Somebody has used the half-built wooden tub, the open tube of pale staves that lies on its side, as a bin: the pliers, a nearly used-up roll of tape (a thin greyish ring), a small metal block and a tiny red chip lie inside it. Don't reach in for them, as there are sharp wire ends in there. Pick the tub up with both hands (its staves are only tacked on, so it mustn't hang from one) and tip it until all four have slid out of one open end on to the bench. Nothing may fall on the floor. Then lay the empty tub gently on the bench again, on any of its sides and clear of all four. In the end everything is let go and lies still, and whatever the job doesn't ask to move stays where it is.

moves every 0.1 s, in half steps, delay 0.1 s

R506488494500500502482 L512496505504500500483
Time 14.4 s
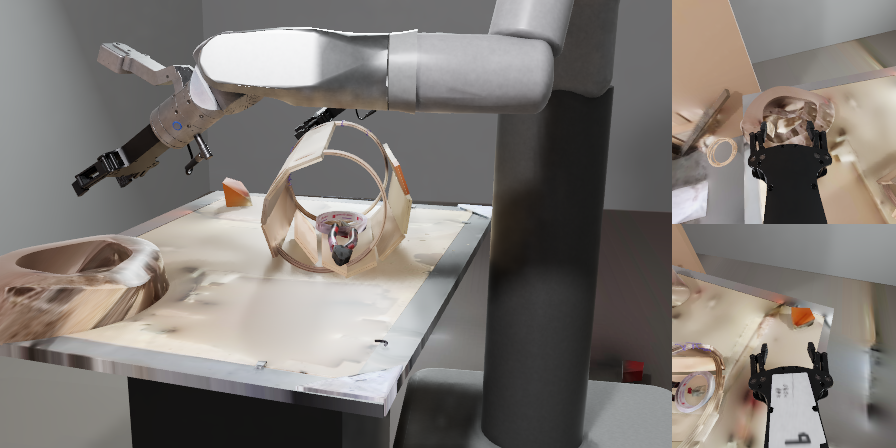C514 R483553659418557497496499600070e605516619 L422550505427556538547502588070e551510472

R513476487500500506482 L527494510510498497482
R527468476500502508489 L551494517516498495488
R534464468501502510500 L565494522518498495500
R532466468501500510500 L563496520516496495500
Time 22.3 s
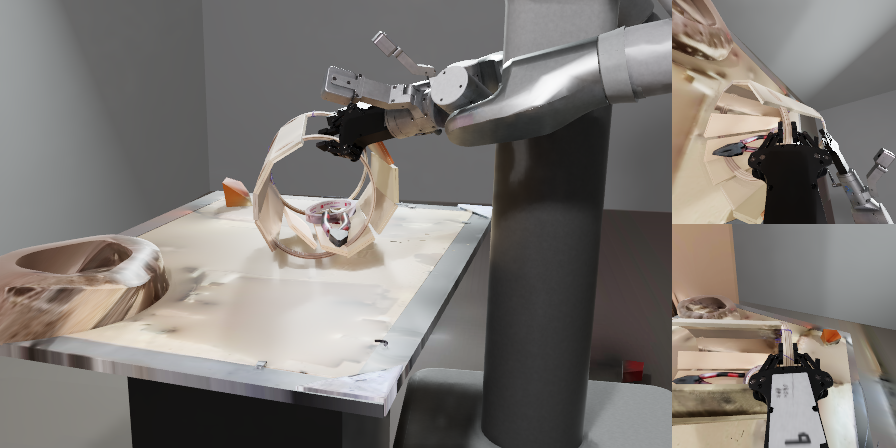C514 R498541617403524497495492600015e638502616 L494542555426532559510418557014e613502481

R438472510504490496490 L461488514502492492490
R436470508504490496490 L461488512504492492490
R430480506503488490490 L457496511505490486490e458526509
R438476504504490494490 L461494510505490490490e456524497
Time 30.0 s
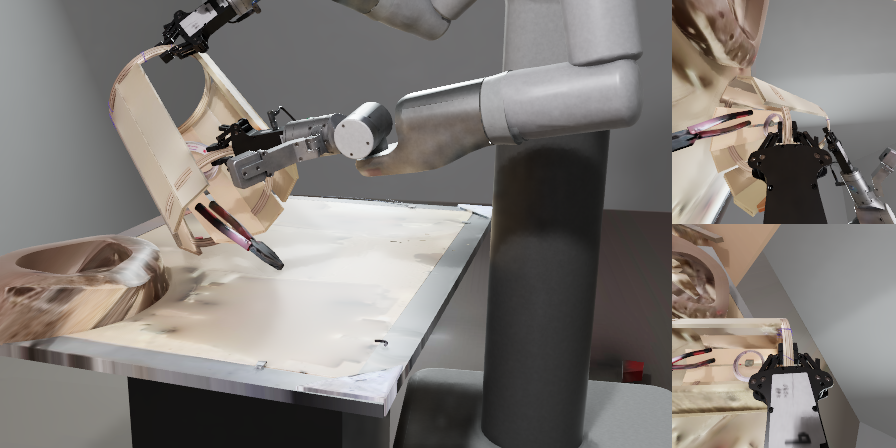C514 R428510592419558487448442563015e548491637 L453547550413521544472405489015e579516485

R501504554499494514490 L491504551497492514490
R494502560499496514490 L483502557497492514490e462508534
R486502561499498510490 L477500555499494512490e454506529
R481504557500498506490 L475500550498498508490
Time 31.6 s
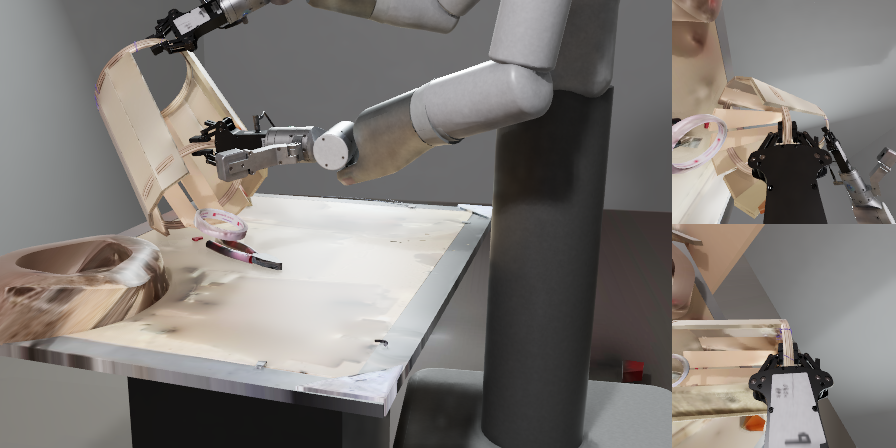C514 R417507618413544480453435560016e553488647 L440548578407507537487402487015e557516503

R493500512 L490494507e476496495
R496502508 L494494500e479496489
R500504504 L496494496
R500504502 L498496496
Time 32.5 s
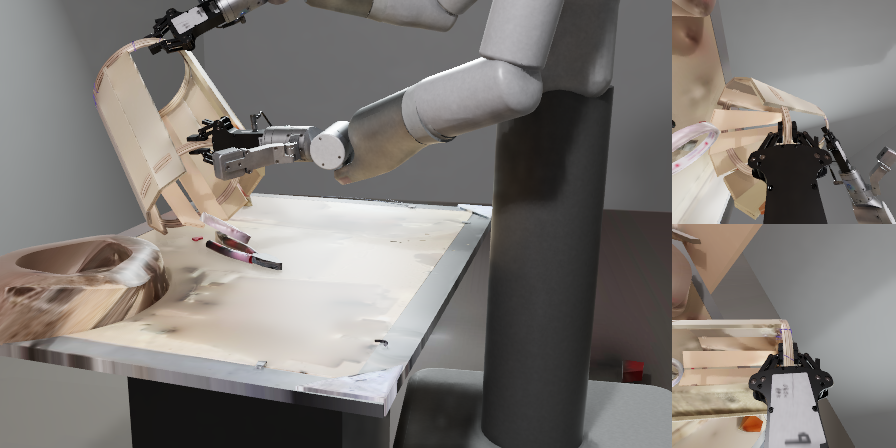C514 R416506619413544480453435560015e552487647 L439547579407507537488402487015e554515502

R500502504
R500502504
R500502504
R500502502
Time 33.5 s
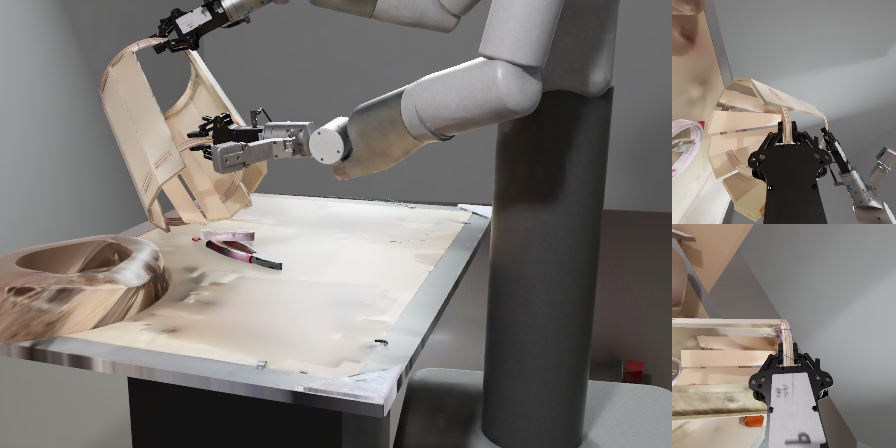C514 R418506624412544483456436563015e555488648 L439545580408508539488401491014e553515501

R535486544490514503490 L507472524490518501490e476494463
R538492540490514503490 L511476521490516503490e474492466
R547494545488516503490 L514476525488518503490
R545496543488516503490 L514478527488518503490
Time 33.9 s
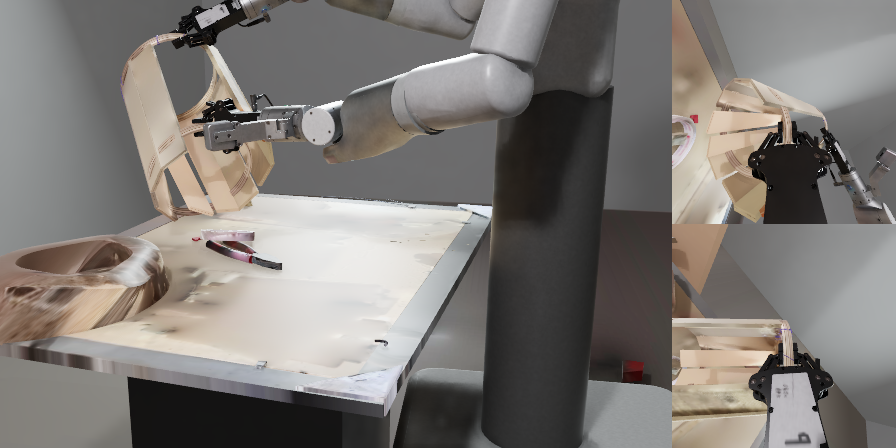C514 R426504634410543491465441573015e563492652 L441540585414510550488401500014e549514494

R549498541488516505490 L514482525490518505490
R555502541488516505490 L518484527490520505490
R552506537488516503490 L520488527490518503490
R554506533488516505490 L520490525490518503490
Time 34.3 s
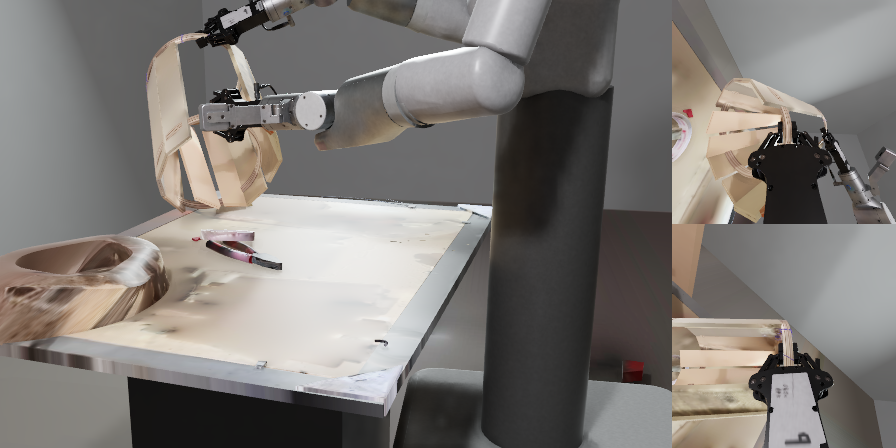C514 R436505644408540499476446581015e574496654 L444537591420512559491401509014e545512490

R560508532488516507490 L522492525488520505490
R558510529490514505490 L522494525490518505490
R558512525490514505490 L521496523490518505490
R564512524490516507490e564530472 L523496523490518505490
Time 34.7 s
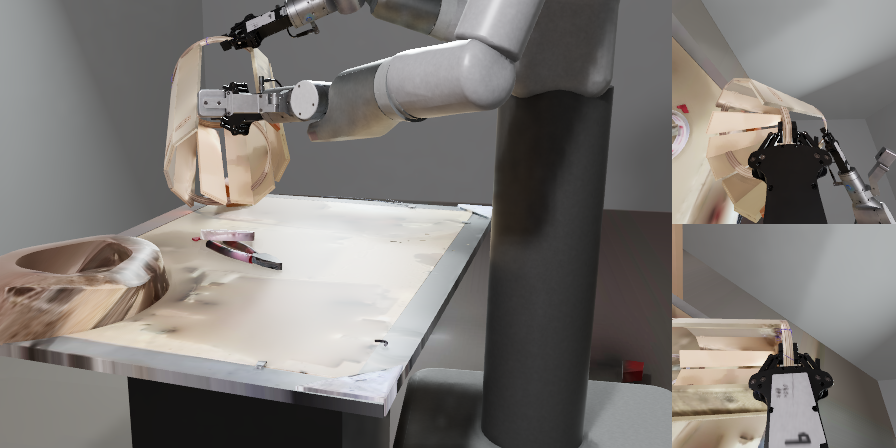C514 R447506651407537508488452587015e586500652 L448535596428514568496401517014e542510487

R559512520490514507490e562528468 L523496521490516505490
R561514516488514507490 L525498521490516505490
R565514516488516507490 L525496521490518507490
R561514512490514507490 L525498519492518506490
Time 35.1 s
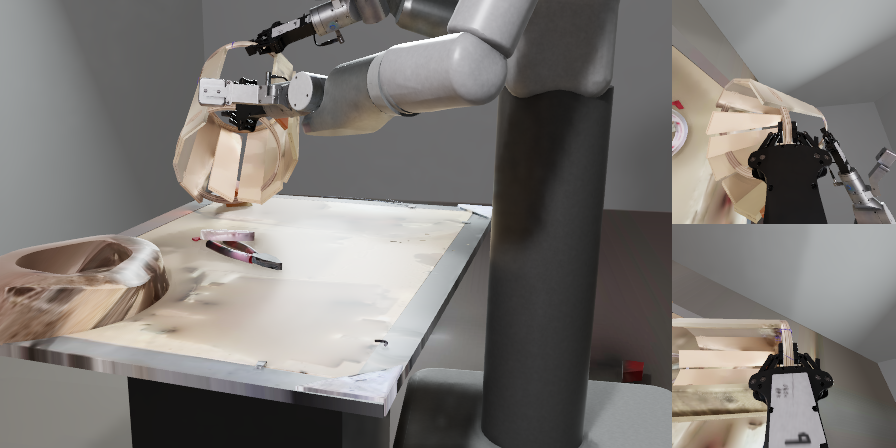C514 R460509657407534517501457590015e598505647 L452534600436516575503403524014e539509485

R563514508491514509490 L527498518492516506490
R567516508491516509490 L529500518492518506490
R562518506492514506490 L527500518492516504490
R562518502492514508490 L529502516492516506490
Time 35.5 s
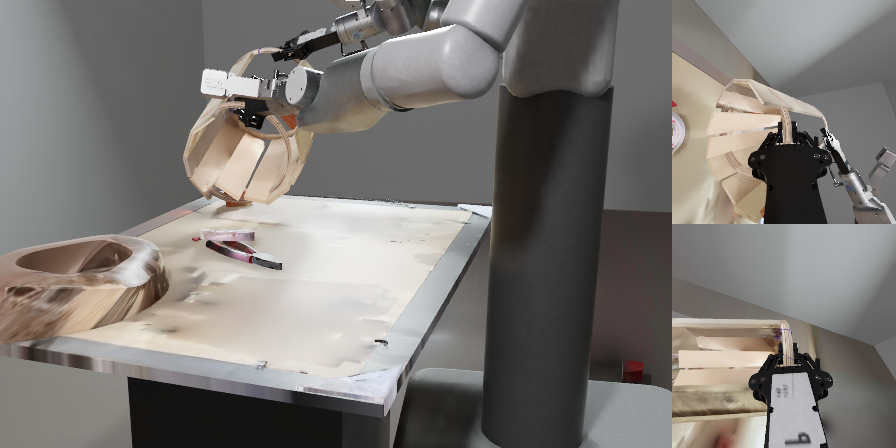C514 R473512661409530527515462591015e611507639 L457533604445518581511405528014e537507484

R568518500491514511490 L531502516494518508490
R564520498491514509490 L529504514494518506490
R564522494492514506490 L531506514494516506490
R566522492492514508490 L531504512494516508490
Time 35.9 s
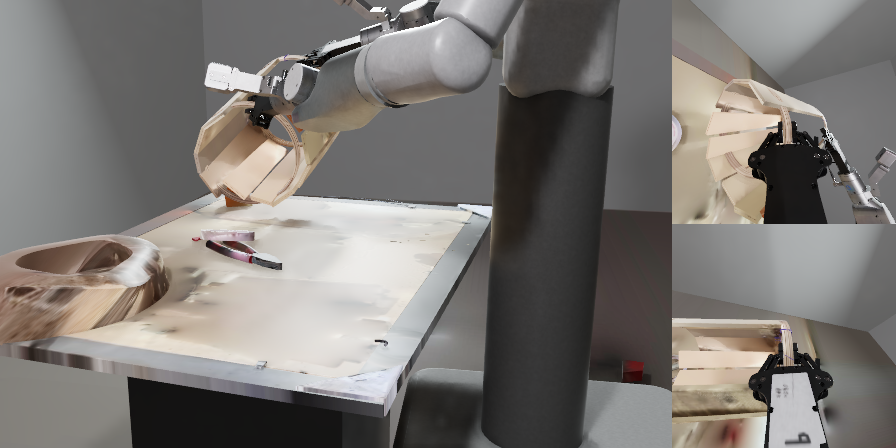C514 R486516663411526536528468591015e624507629 L463534607454519587520407531014e534505483

R562524492492512508490 L531506512494516506490
R561524488492514508490 L531506512494518506490
R563526486494516508490e548482433 L533508510494518508490
R559526484494514508490 L531510508494516508490e500500498
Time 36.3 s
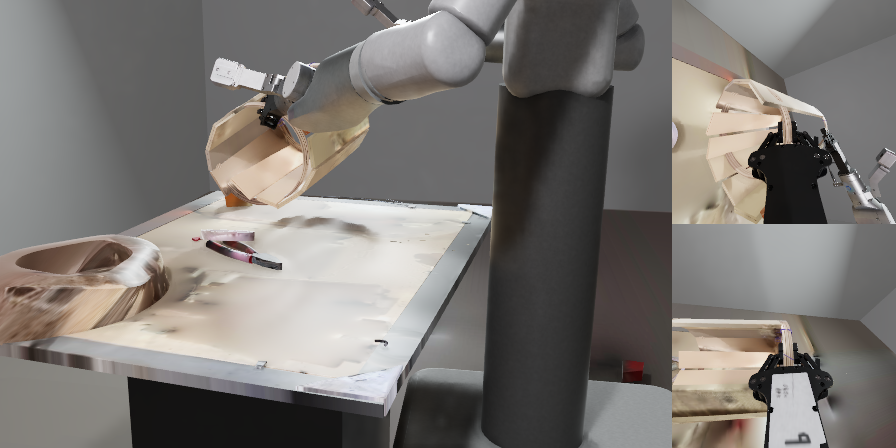C514 R499521663414522546540473588015e634504619 L468534610463520591529410532014e532504482

R559530482492512508490 L533512508494516506490e502502500
R561530478493514510490 L535512508496516506490
R557534479494514508490 L532514506496514506490
R555536477494512508490 L530516504496516506490
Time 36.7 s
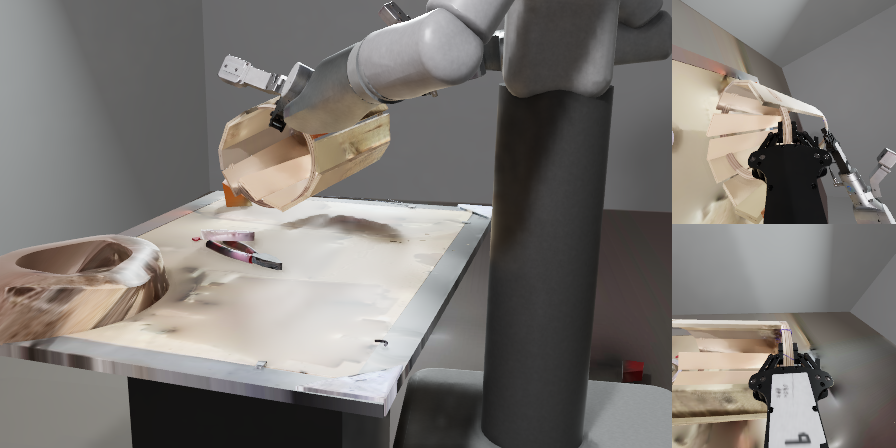C514 R512526661418518555552479583015e642500608 L474536611472521594539413531014e532503482

R557538475494512508490e527474480 L532518506496516508490
R552538473494512508490e524476493 L530520504496514508490
R544540473494510508490 L528522502496514506490
R537538476494508506490 L524522501496512506490
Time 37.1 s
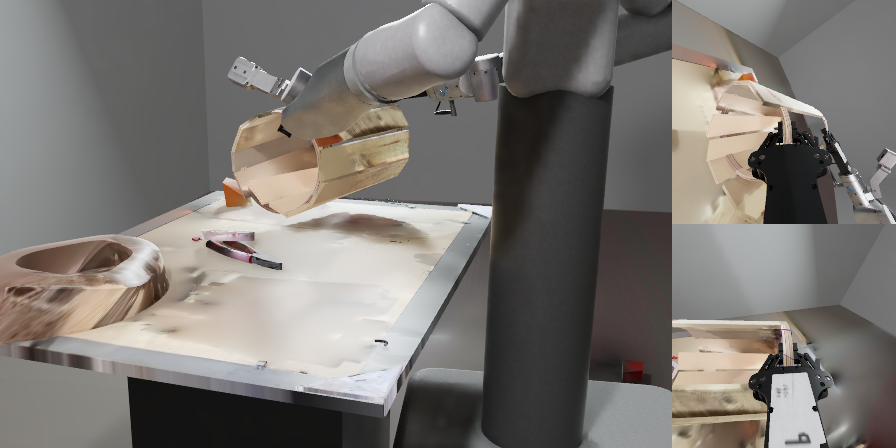C514 R523533658424514563562485577015e647496603 L480539612481522596548417528014e530502482

R533536478496508504490e506492506 L522520503496510504490
R525528480498506504490e505496520 L520516503498508502490
R513518485498500504490 L512510501500504502490
R505516490 L508510504500502502490
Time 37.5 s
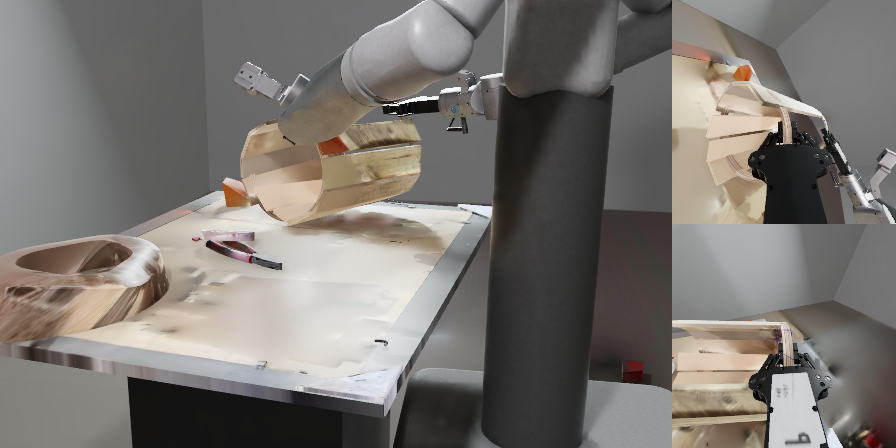C514 R530539655428513568567489573015e648494603 L484543612487524596553419527014e529502482

R502518494498498502490 L506512504
R500518494e495504522 L506514504498500500490
R498514494e496506526 L504512502
R498512494500498502490 L504510504
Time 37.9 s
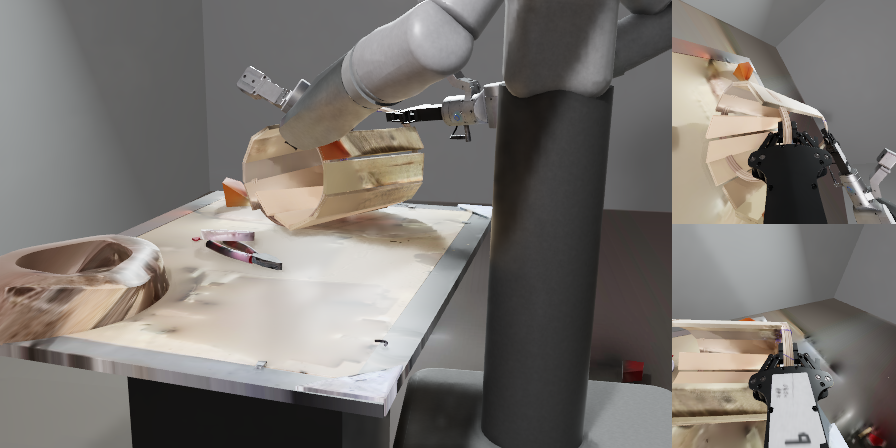C514 R532543655428513568568491573015e647495605 L485545613487524596554420527014e529502483

R498512492 L504510502500502500490
R498506492 L504506502
R496508494 L504508502
R498512494e497504516 L504512502
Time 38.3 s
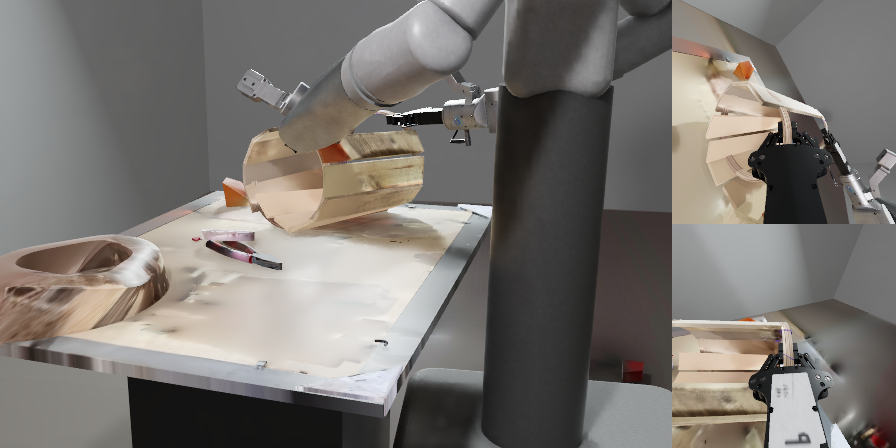C514 R532544655428512568568492573015e647495606 L485546613488524596555421527014e529502484

R498512494e497502516 L504510502
R498510492 L506510500
R498510492 L506508500
R498510492 L506508500
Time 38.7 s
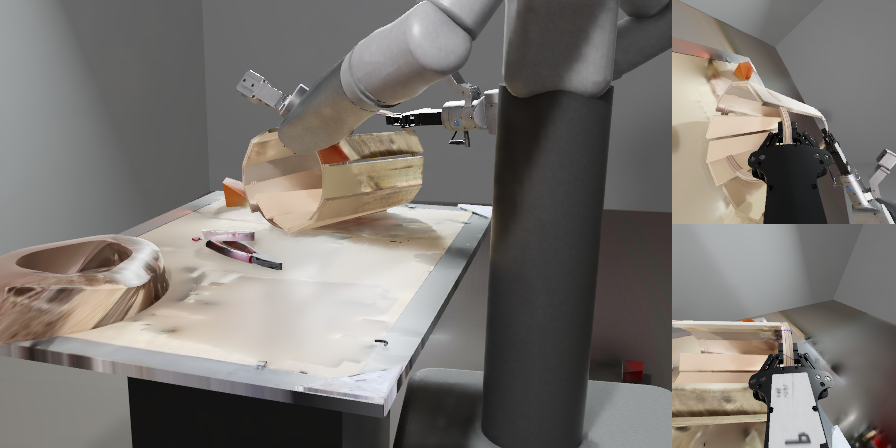C514 R532544655428511568568492573015e646496608 L484547613488524596555421527014e529502484

R500510492 L506508500
R500510492 L506508500
R498510492 L506506500
R500508494 L506506500
R500508494 L506506500
R500508494 L506506500
R500508494 L506506500
R500508494 L506506500
R500508494 L506506500
R500508494498498498522 L506506500500500498523
R500508494498498498522 L506506500500500498523
R500506496500500498517 L504504500500500500518
L496504496
L494504494
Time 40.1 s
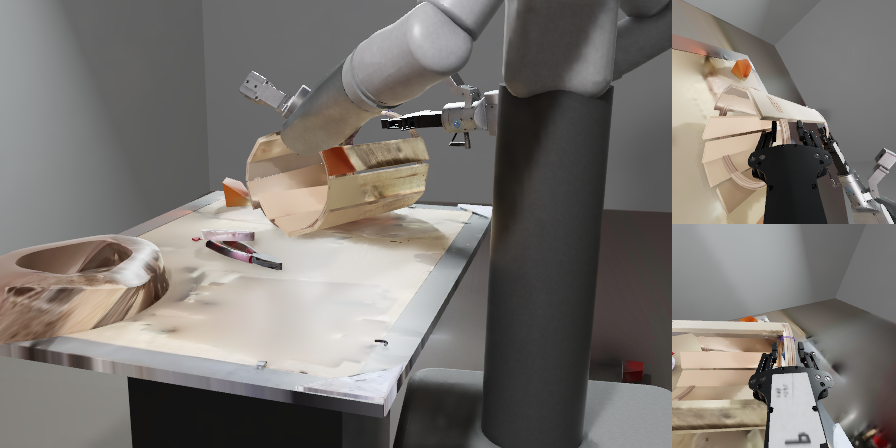C514 R531546654427512567567492574036e646496608 L486547614489524596555420526035e529502484

L496504494
L496502496
R511498491500500500510 L499498484500498500511
R521496481500500500510 L500494472500498500511
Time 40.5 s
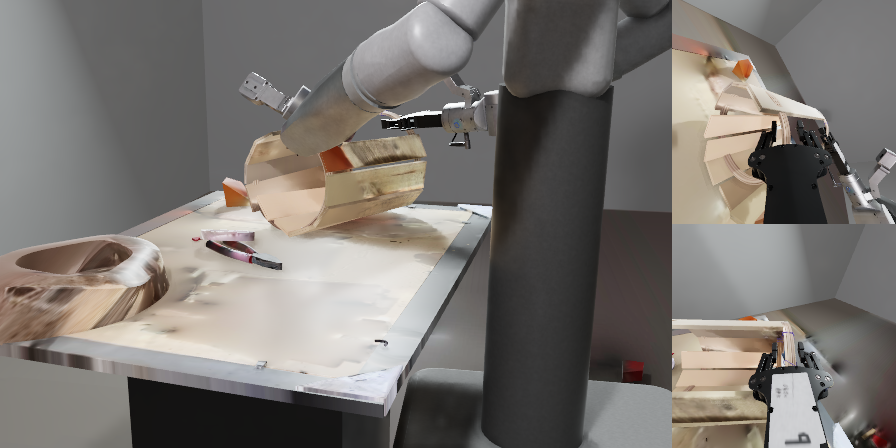C514 R532546654427512568567492574037e647495607 L486547613488524596555421526037e529502483

R534488468498500500507 L503486456500500500507
R540482462 L507476449
R526488474 L504482466
R523476481 L504470474
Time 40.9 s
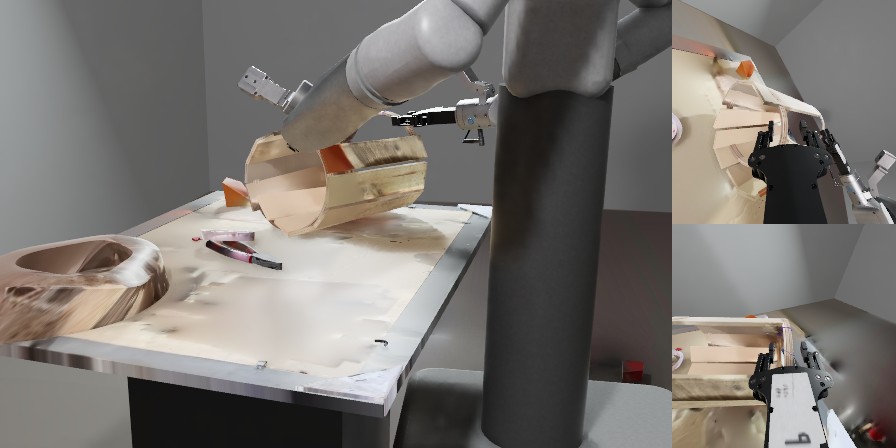C514 R537543648427512568567492574046e651491605 L486544605488524596555421527045e531501475

R525454478e528462506 L506450470
R523452479e527462508 L500444474
R511454485 L501450484
R506472494 L502470494
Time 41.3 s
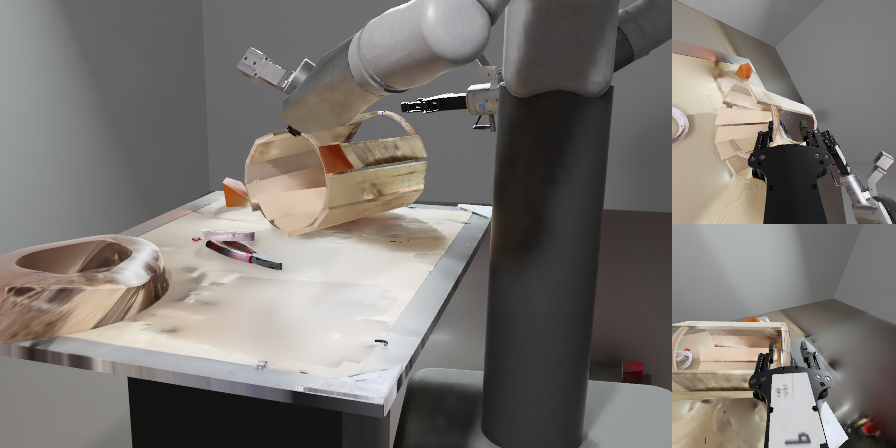C514 R541535645428512568567492573046e655485605 L487536600488524596554420527045e531498468

R502490498 L498486498e506502498
Le506506502
L502498502
L502498504
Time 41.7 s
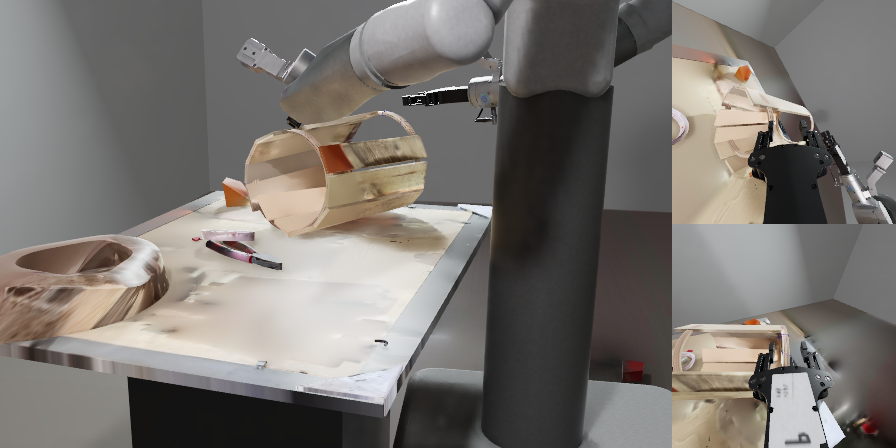C514 R542533644427512568567492574046e656483605 L487533599488524596554421527045e532498467

L502498504
hold
hold
hold
